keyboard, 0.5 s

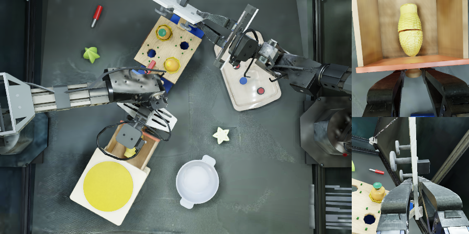R 56 643 268, -86 0 51, 45 -47 76, 6. L -89 803 23, -21 90 -38, -88 -1 48, 20. Camera 856, 0 100 6, 100 0 0

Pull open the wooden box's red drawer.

R> d24 f3 w39 k22 j13 x5 L> x1
